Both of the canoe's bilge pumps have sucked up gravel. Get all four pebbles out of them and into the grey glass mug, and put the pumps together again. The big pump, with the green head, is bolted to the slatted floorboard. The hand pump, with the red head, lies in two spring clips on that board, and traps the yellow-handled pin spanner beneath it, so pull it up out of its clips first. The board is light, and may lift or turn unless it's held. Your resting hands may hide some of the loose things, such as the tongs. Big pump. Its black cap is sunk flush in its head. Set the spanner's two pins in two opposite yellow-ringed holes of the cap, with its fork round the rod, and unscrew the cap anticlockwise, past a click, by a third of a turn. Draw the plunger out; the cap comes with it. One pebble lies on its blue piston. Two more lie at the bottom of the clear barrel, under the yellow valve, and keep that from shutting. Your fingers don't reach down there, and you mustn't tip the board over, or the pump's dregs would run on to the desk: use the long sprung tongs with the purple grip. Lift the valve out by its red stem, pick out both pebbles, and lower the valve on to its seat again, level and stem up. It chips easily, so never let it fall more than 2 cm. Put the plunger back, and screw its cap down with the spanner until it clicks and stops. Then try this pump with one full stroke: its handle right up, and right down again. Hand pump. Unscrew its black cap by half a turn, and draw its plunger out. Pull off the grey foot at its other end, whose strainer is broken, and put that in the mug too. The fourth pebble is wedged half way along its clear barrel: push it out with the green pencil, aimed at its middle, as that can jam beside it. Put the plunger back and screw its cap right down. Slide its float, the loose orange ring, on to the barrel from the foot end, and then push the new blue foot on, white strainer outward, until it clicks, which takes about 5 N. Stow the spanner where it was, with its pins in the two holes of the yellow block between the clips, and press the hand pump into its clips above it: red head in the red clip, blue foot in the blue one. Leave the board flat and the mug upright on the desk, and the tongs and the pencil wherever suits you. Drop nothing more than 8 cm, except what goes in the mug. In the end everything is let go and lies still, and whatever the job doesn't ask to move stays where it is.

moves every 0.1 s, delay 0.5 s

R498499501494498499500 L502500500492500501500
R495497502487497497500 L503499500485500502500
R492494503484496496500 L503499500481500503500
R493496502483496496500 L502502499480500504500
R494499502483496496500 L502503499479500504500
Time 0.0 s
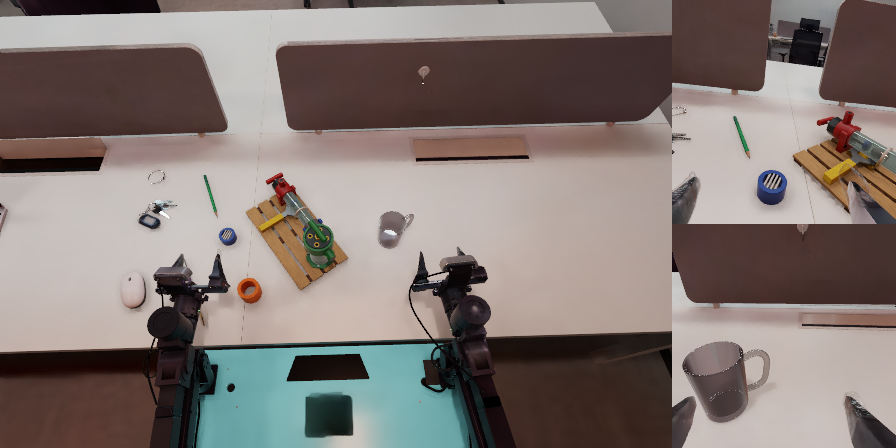C561 R558707345487508599599504513088 L415703343506502600599486495089

R493498501483495496500 L502502498479499504500
R492498501483495496500 L502502498479499504500
R492498501482495496500 L501502498479499504500
R493498501482495496500 L501502497479500504500
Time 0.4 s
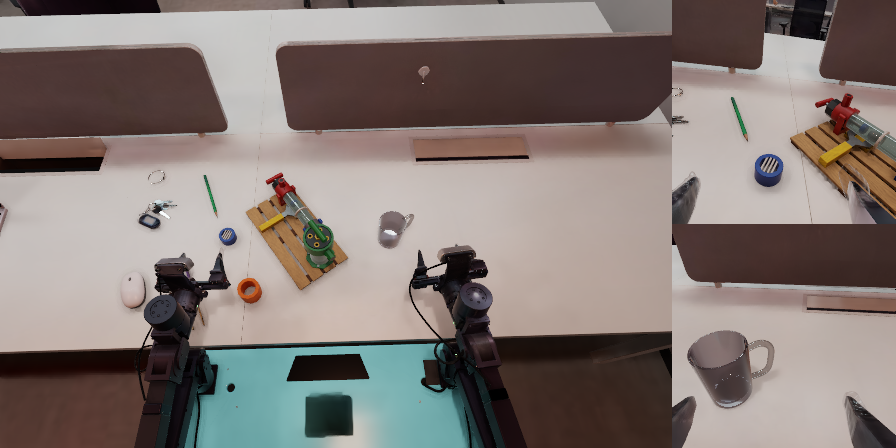C561 R556706346485524596599502515088 L416703343507520598599486496089

R493498500482495496500 L502502497480500504500
R492498499483495497500 L502502496480499504500
R493498499483495497500 L502502496479499504500
R493498499482495496500 L501501496479499503500
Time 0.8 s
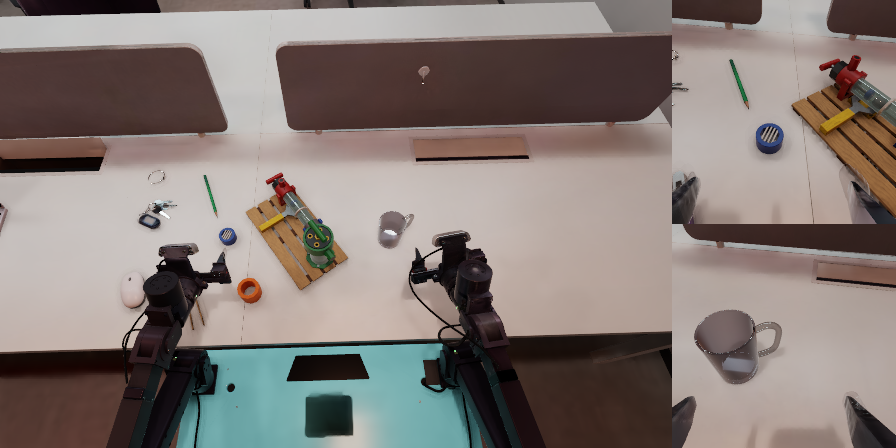C561 R554704347482545588598500519088 L418703343507545589599489498089

R493498499482495496500 L501501496480499503500
R495500497489497497500 L500502495487500502500
R496500497489497498500 L500501495487500503500
R496497498486497497500 L502500496484500503500
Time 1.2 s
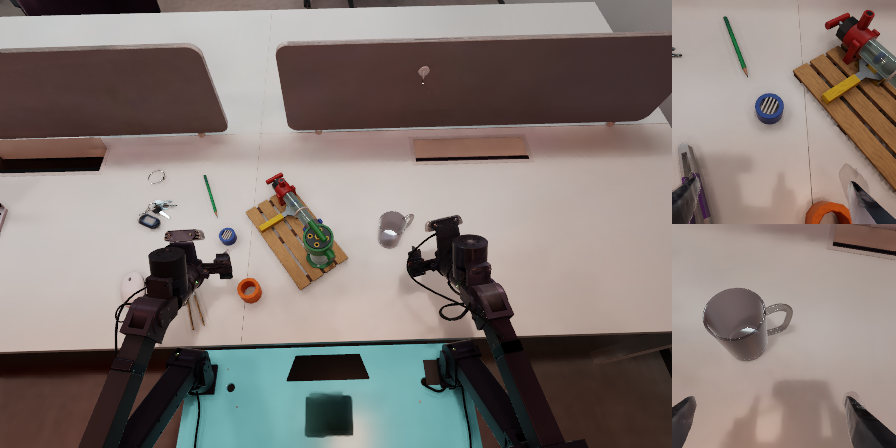C561 R552703347481564574597500525088 L420703342505567574600492499089

R496497499489497498500 L501500497487500503500
R498500496494498499500 L500501495486499503500
R499501496 L501499495482499503500
R499500498 L500500495487499503500
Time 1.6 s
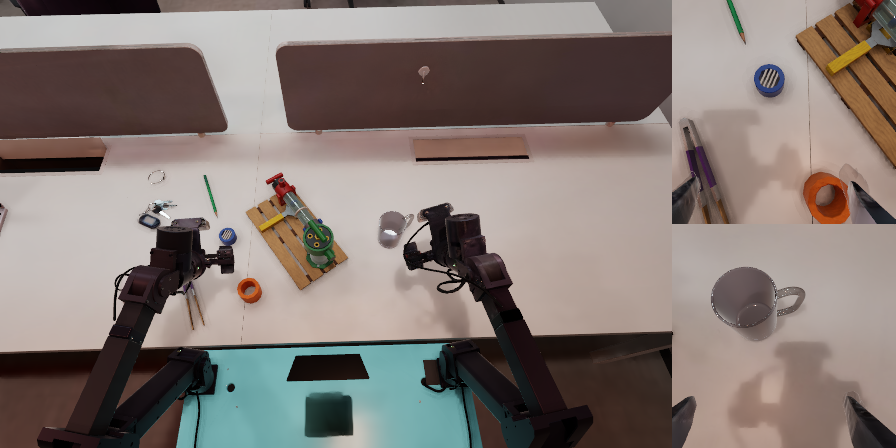C561 R549702348481578560596501529088 L420703341504582558600495501089

L499501494494500502500
L498500495
L498500498
L498499498
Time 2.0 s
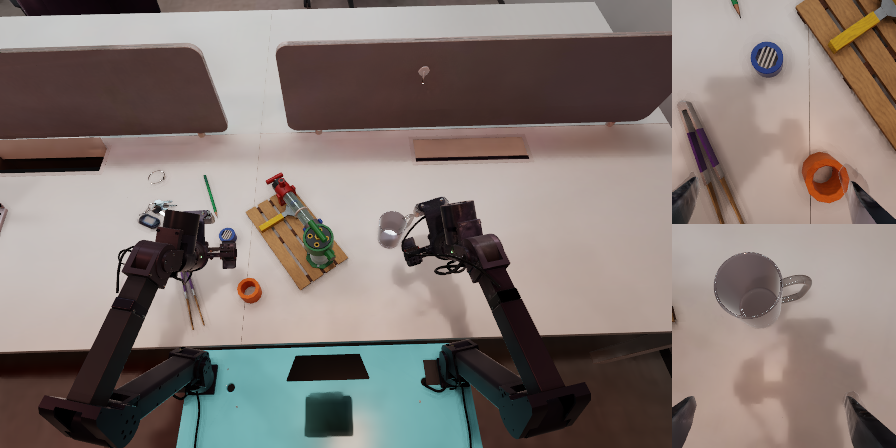C561 R549702348482584551595502531088 L422703341502592539600498501089

L498499498
L498499498
L498499498
L498499498
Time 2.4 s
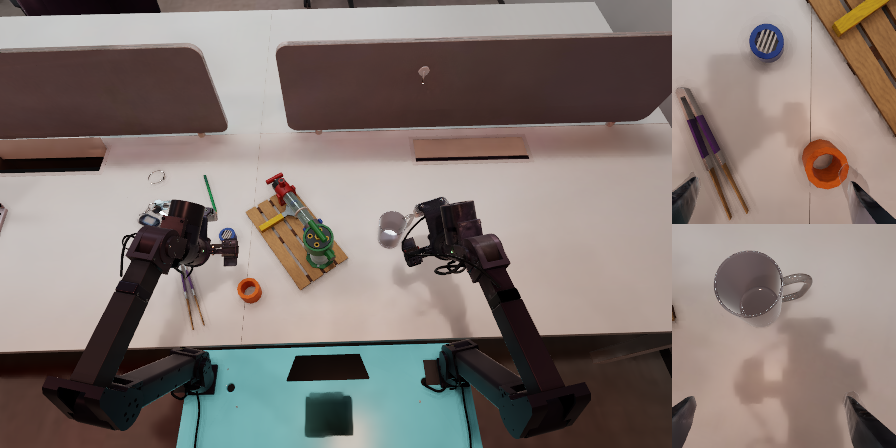C561 R549702347482584551595502531088 L422703340501594535600498501089

L498500499
hold
hold
hold
R489500508498499503460 L508504511498497498473
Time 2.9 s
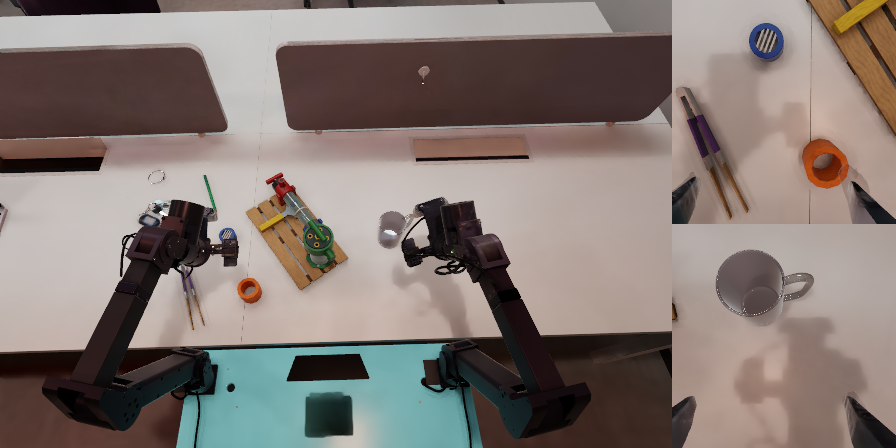C561 R549702347482585550595502532088 L422703340501594535600498501089

R477502516495498506460 L517508522497494496473
R471503520493498508460 L523510530497493494485
R480501514495500506460 L518506522499495495500
R480501514495500506460 L519506522499494495500
R476502517494500506473 L522507525497493495500
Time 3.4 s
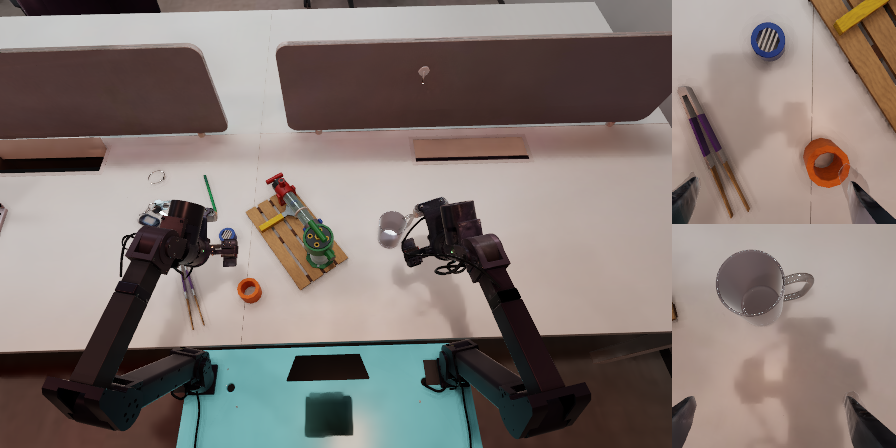C561 R547701348481585549595503533075 L422703341500594534600499503077

R471505519492500508491 L525510530497491494500
R481503513495500506500 L518507520498494495500
R481503513494501506500 L518506520498493495500
R476503517493501506500 L522507524497492495500
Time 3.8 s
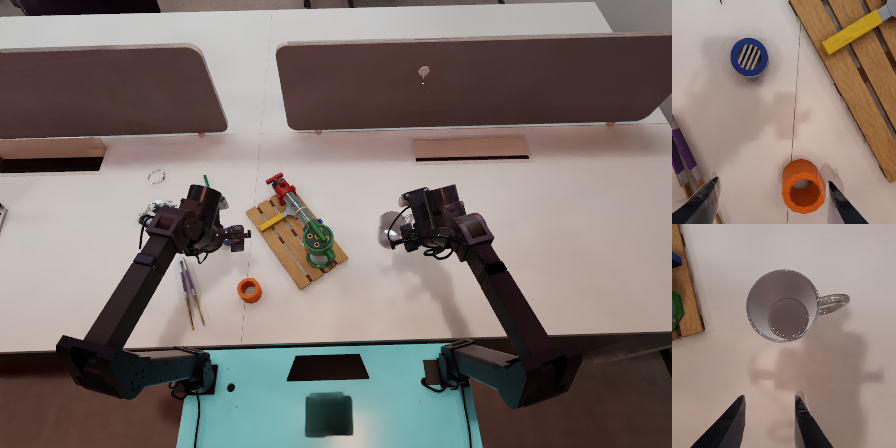C561 R539702353474587542593511534019 L428706349502595531599495509062

R471506519491500507500 L525511529496491494500
R481504511493500505500 L518507519497493495500
R481504511493501505500 L518507519497493496500
R477505514492502505500 L522507523497492496500
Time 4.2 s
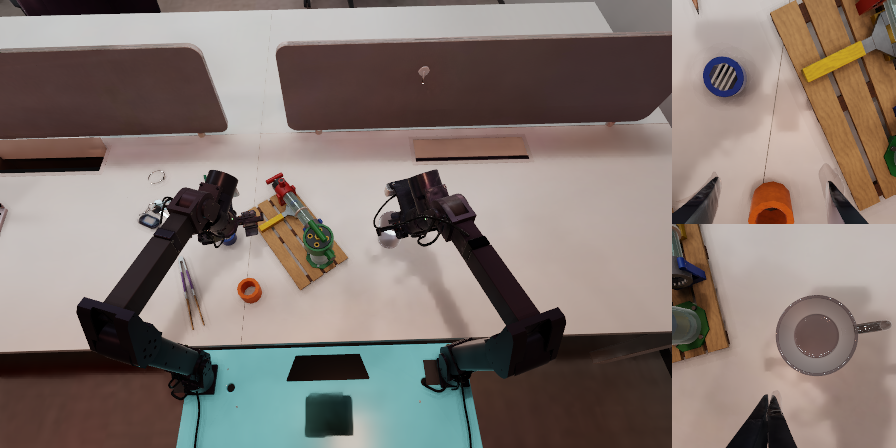C561 R530704359467588535592521534000 L434710359504596528598491518062

R471508517490501506500 L526511527495491495500
R481506510492501505500 L517508517496493496500
R482507510492501505500 L517508516496492496500
R478509514491502505500 L521508521496491496500
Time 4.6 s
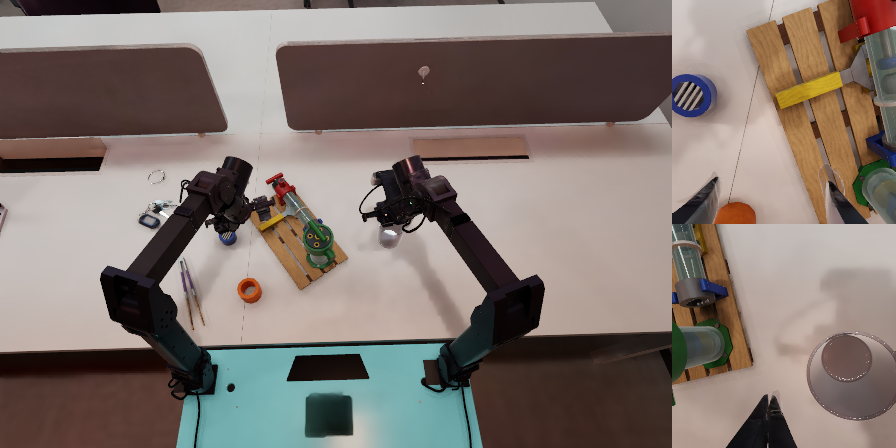C561 R521705365461588527590530532000 L441713368506597525595487528062

R473513516489502506500 L525511526495490495500
R482509509492502504500 L517508516495493497500
R484510508492502504500 L516507515495492497500
R480514512491503505500 L520508520495491497500
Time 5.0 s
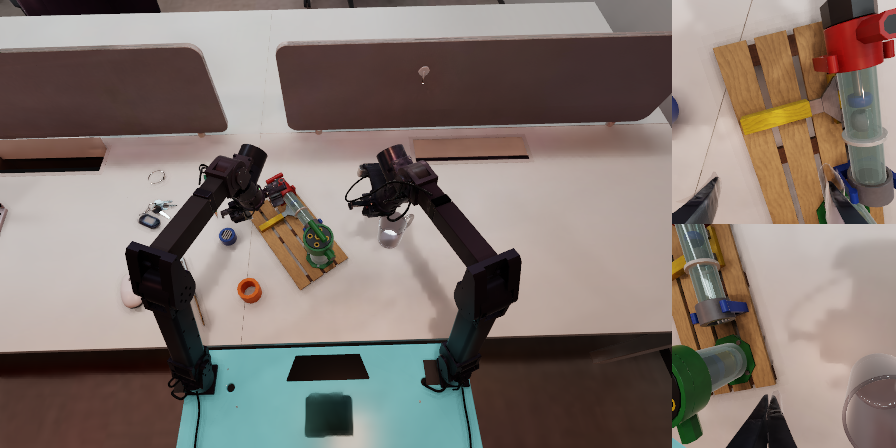C561 R512707371456588518588538528000 L448716378508597522591484538062

R476520514488503506500 L525512524494490496500
R483514508491502504500 L517509513494493497500
R484514507491502504500 L507504501495496498500
R481518510490503504500 L501500496497498499500
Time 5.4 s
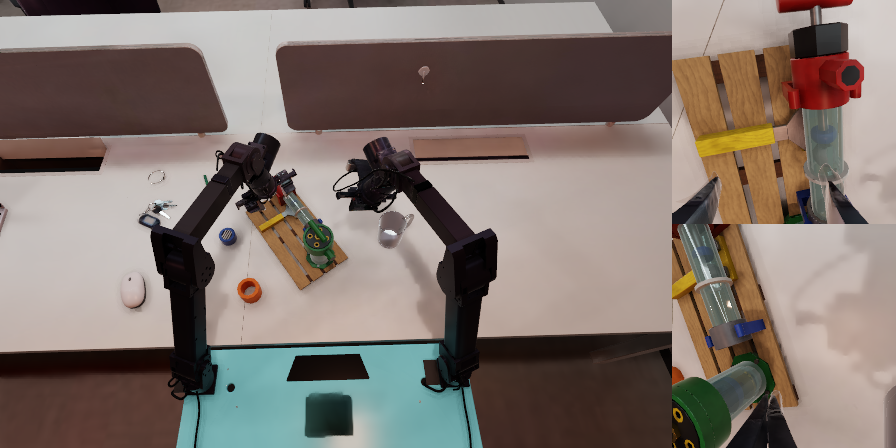C561 R504711376452587510586545522000 L454719388510598519586482548062

R480523511488503504500 L501500497
R487516505491503503500 L502501497
R490511502494502502500 L501501497
R489509502495502502500 L501501497
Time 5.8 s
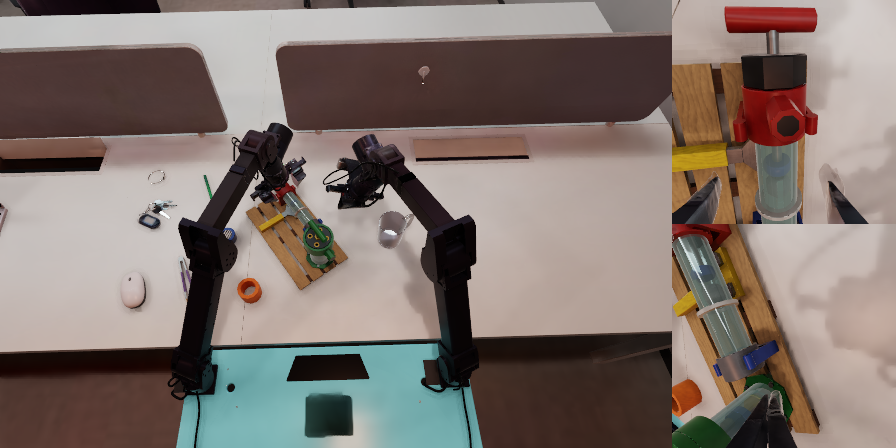C561 R496718381448585502584552514000 L461722396511598516580481556062

R489512501495501502500 L501501498
R491511500495501502500 L502499498
R493507501497501502500 L502499498
R494505501497501501500 L501499498
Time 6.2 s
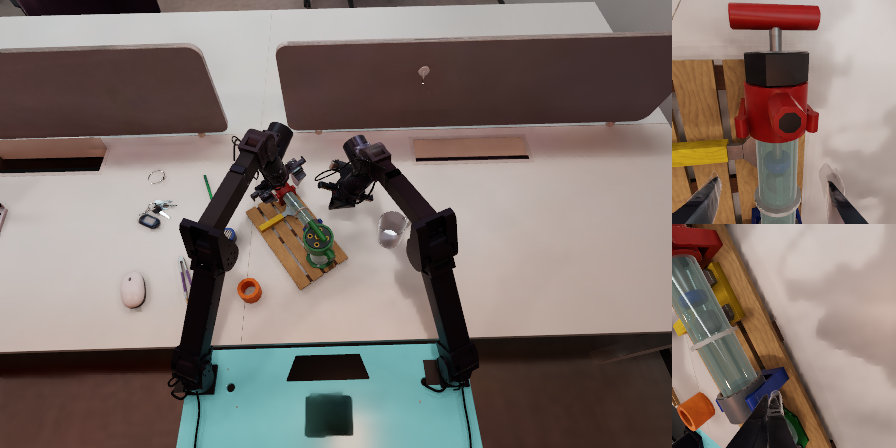C561 R490725385445583495583556506000 L461722396511598516580482558062

R494505501 L501499498
R495506500497501501500 L502499499
R495506500497501501500 L502499498
R495504500497501501500 L501500498
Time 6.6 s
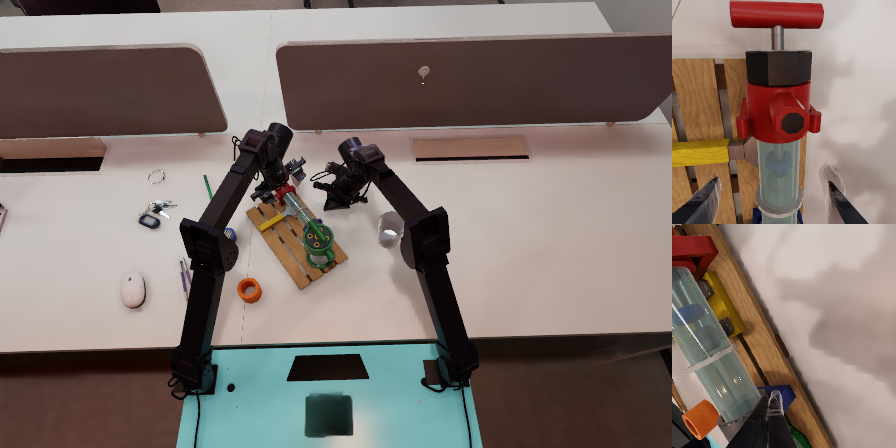C561 R486729386443582491582557502000 L461722395511598515580482558062

R497502499 L501501498
R499500498 L502500498
R500500498 L502500498
R500500498 L502500499
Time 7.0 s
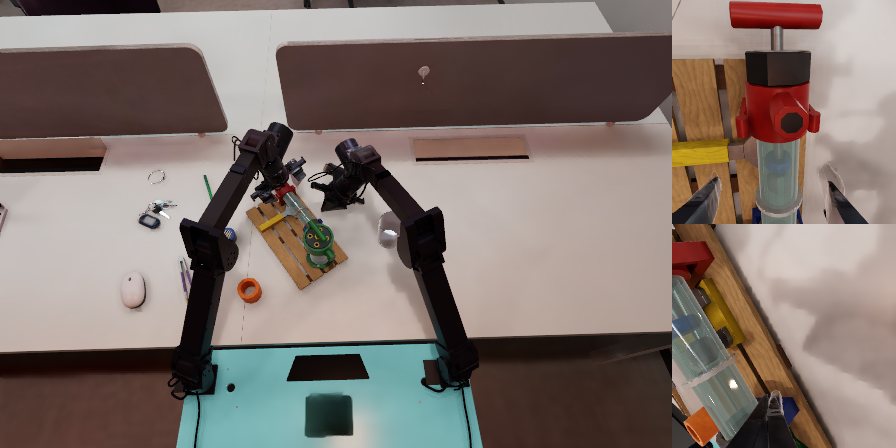C561 R484731387443581491582558500000 L461722396511598515580482558062

R500500498 L502499499
R500500498 L501499499
R500500498 L501500498
L502500498
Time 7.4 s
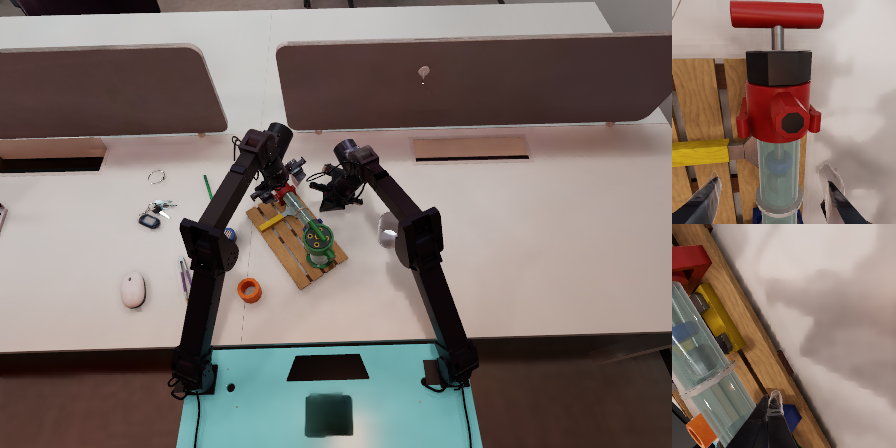C561 R484732387442581490582558499000 L461722395511598515580482558062

L502500498
L501500498
L501500498
L502500498
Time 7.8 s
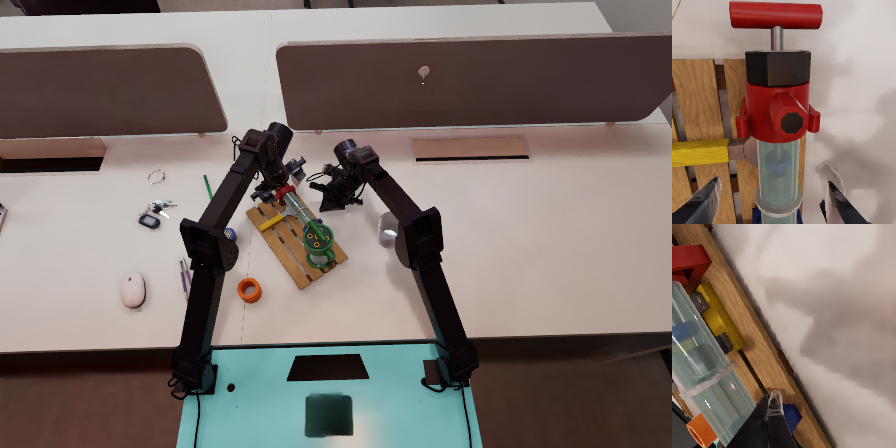C561 R483732387442581490581558499000 L461722396511598515580482558062

L502499499
L502499499
L502499498
L501500498
L501500498
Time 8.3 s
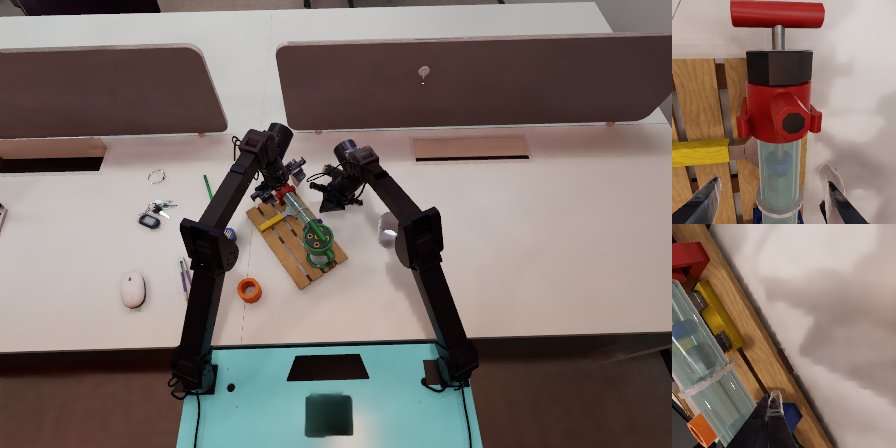C561 R483732387442581489581558498000 L461722395511598515580482558062

R496504499 L504515500
R492508498 L506526501
R490508498 L508528504501501499500
R490507499 L509519505502501498500
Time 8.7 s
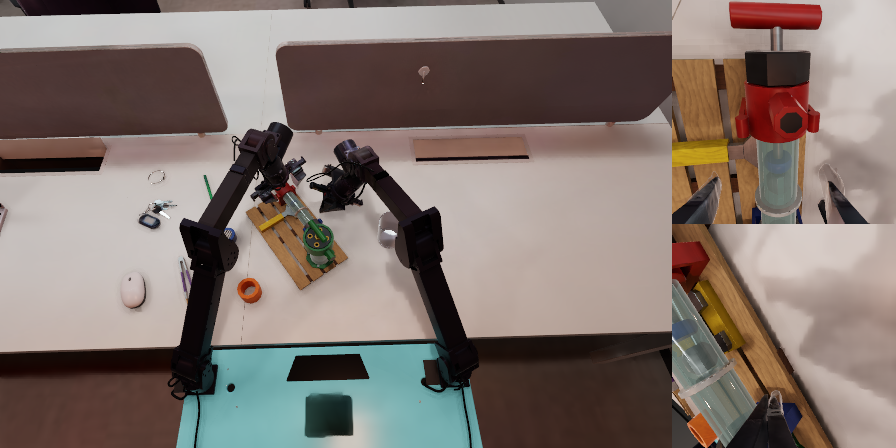C561 R483732387442581489581558498000 L461722396511598515580482558062

R494504501 L506509504
R494507501 L504506502
R493510500501500500500 L504508501
R493511500 L504508501
R494509501 L503507500
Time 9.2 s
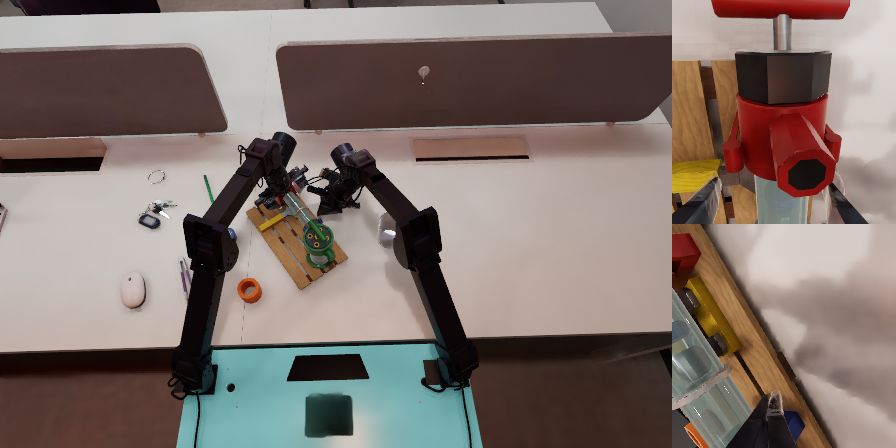C561 R481735385442581488581558498000 L462733396511598514580483558062

R497511501 L503506499
R498512501 L503503499
R499512502 L503502499
R499511502 L503501499
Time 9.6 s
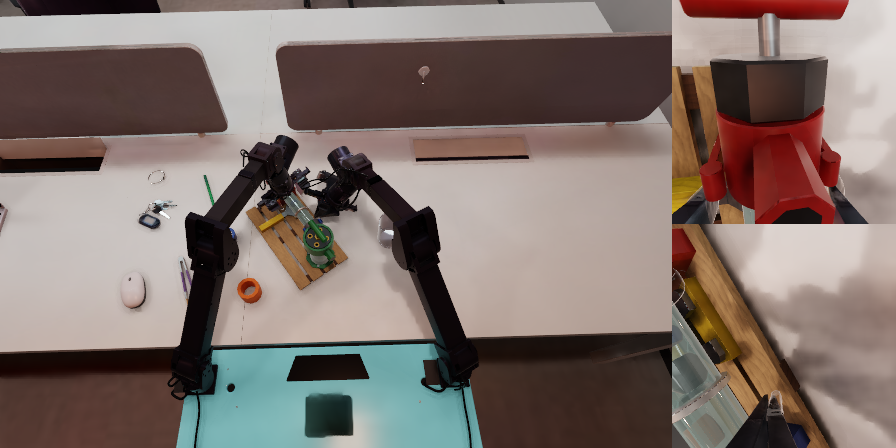C561 R479737384442580489581559498000 L463735397511598515580482557062

R500511501 L502501499
R501510501 L503501499
R501510501501499497500 L503501498
R501510501501500497500 L502501498
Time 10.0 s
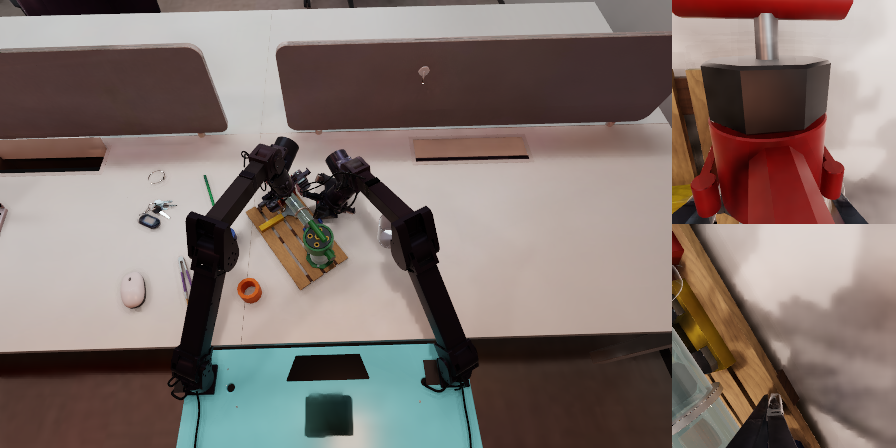C561 R478739384441580489581559498000 L463736397511598515580482557062

R501510501501500497500 L502501499
R501511501502500497500 L502500499
R501510501502500497500 L502500499
R501510501501500497500 L502500499
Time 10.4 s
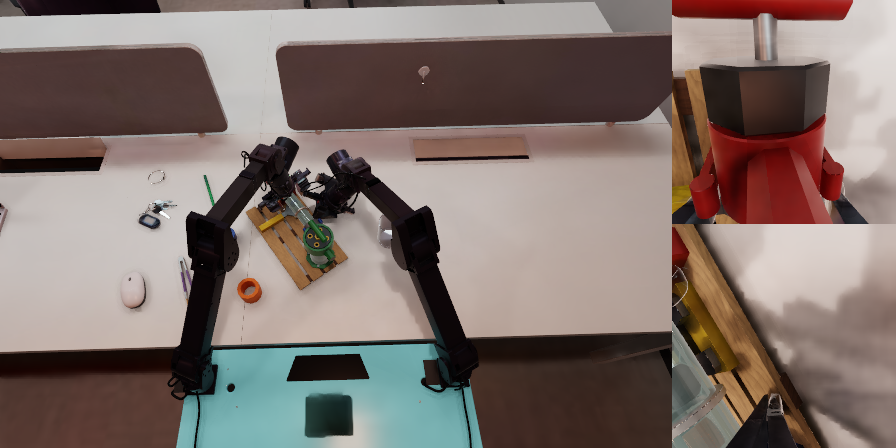C561 R478739384439579488579561498000 L463736397511598515580482557062

R501510501501500496500 L503500499
R501511501501500496500 L503500499
R501510501501500496500 L502500499
R502510501501500497500 L502501498
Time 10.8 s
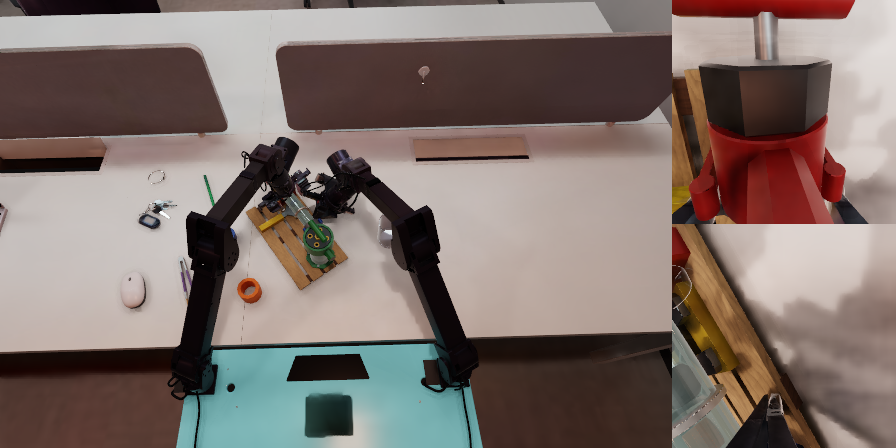C561 R478739384439578489579561498000 L463737397511598515580482557062

R501510501501500497500 L502501498
R501510501501500497500 L502501498500500499460
R501511501501500497500 L502501498500500499460
R501510501501500497500 L504500499500500499460
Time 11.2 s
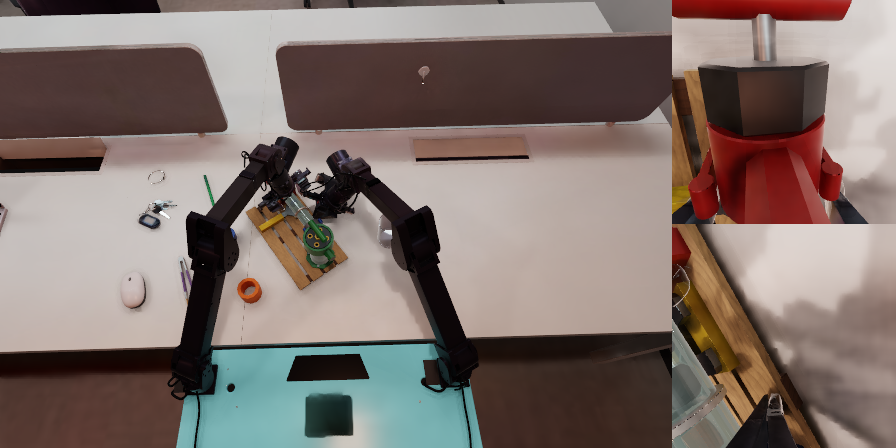C561 R478739384439579489579561499000 L463736397511598515580482557062

R502510501501500496500 L503500498499500500466
R502511501501500496500 L502500497499500500466
R502510501501500496500 L502500497499500499466
R501510500501500497500 L502492497
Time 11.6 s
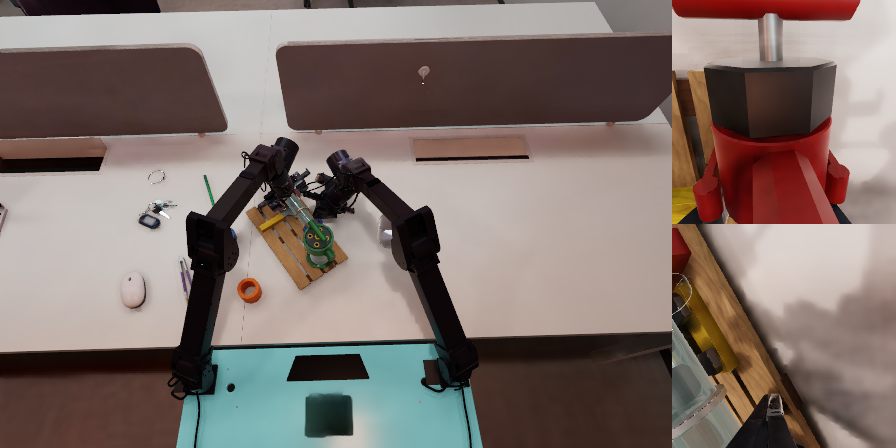C561 R478739384439579489579561499000 L463737397511598516580482557041

R501510500500500497500 L502485497
R501510501501500497500 L502479497
R502510501501500496500 L502474498
R502511501501500496500 L496464499502502499490
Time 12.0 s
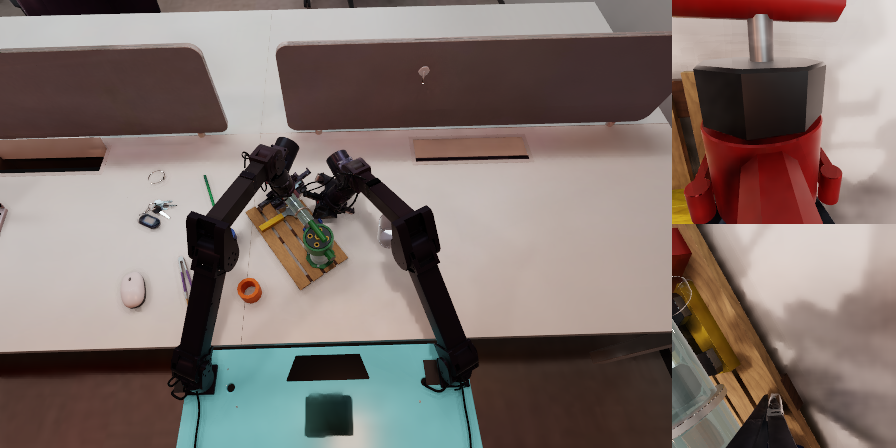C561 R477739384439578489579561499000 L463737398511598516580482557035

R502510501500500496500 L490459499502504499490
R502510501500500496500 L486460498501506499490
R503510500501500497500 L479464497502508500490
R502510501501500497500 L474472493502511502490
